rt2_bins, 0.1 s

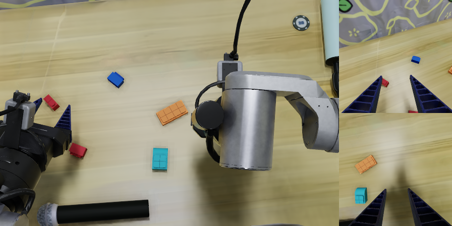R 334 -132 107, 28 -3 -96, -13 -99 -1, 44. L 406 192 119, 83 -29 -49, -34 -94 -2, 56. Camera 153 -8 892, 27 -3 -96, -11 -99 0

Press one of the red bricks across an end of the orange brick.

0 132 117 131 128 128 128 144 120 126 121 129 131 124 123
